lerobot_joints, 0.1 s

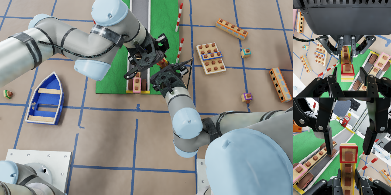R joints 113 -78 149 -223 -100 -26, 429 -103 182, 87 17 -47, 40 -80 45, 32. L joints -117 -93 -110 -46 74 124, 422 -69 241, 18 -41 -90, -40 80 -44, 55. Camera -4 -44 900, 39 1 -92, 5 -100 1
{"right_j1.pos": 112.6, "right_j2.pos": -77.7, "right_j3.pos": 148.9, "right_j4.pos": -222.7, "right_j5.pos": -100.3, "right_j6.pos": -25.9, "right_grip.pos": 36, "left_j1.pos": -116.6, "left_j2.pos": -93.3, "left_j3.pos": -109.7, "left_j4.pos": -45.7, "left_j5.pos": 74.2, "left_j6.pos": 123.6, "left_grip.pos": 63}

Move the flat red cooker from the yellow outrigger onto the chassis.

{"right_j1.pos": 112.6, "right_j2.pos": -77.7, "right_j3.pos": 148.9, "right_j4.pos": -222.8, "right_j5.pos": -100.3, "right_j6.pos": -25.9, "right_grip.pos": 0, "left_j1.pos": -116.0, "left_j2.pos": -91.6, "left_j3.pos": -109.0, "left_j4.pos": -48.2, "left_j5.pos": 74.0, "left_j6.pos": 124.1, "left_grip.pos": 63}
